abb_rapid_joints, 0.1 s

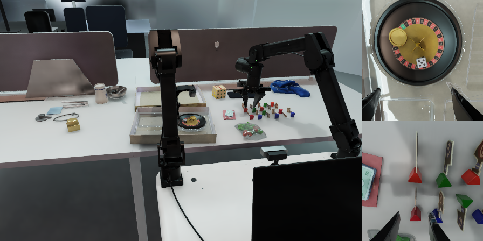R joints 28 122 105 -70 2 27, 374 -102 55, 0 0 -100, 1 -100 0, 37. L joints -3 106 82 -65 15 94, 342 237 66, -5 -27 -96, -99 12 2, 87. Camera -619 366 559, 87 -13 -48, -15 -99 0
T_ROB_R: MoveAbsJ [28.0,121.9,105.1,-70.2,1.9,27.3], vmax, fine, tool0;
T_ROB_R: g_MoveTo 37.0;
T_ROB_L: MoveAbsJ [-3.4,105.5,82.1,-65.0,14.9,94.3], vmax, fine, tool0;
T_ROB_L: g_MoveTo 87.2;

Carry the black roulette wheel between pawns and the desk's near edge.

T_ROB_R: MoveAbsJ [29.4,116.9,103.5,-69.0,0.4,18.9], vmax, fine, tool0;
T_ROB_R: g_MoveTo 78.3;
T_ROB_L: g_MoveTo 87.4;
